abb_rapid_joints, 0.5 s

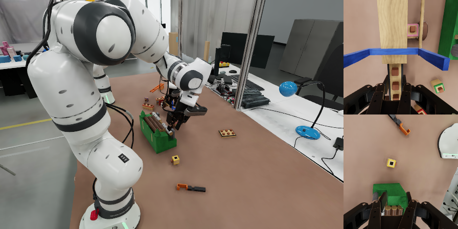R joints 32 -10 -3 -140 15 114 96, 310 -292 201, -36 10 -93, -91 -26 32, 50. L joints -35 31 -12 -102 9 126 30, 456 90 98, -5 6 -100, -99 -17 4, 32. Camera 53 -936 716, 30 79 -53, 93 -36 0
T_ROB_R: MoveAbsJ [31.5,-10.0,-3.3,-139.9,15.2,113.9,96.3], vmax, fine, tool0;
T_ROB_R: g_MoveTo 49.9;
T_ROB_L: MoveAbsJ [-34.6,30.7,-11.8,-101.9,9.2,126.5,30.3], vmax, fine, tool0;
T_ROB_L: g_MoveTo 31.8;

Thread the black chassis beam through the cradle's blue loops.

T_ROB_R: g_MoveTo 49.7;
T_ROB_L: MoveAbsJ [-37.8,32.3,-11.8,-101.6,9.4,127.0,26.5], vmax, fine, tool0;
T_ROB_L: g_MoveTo 0.2;
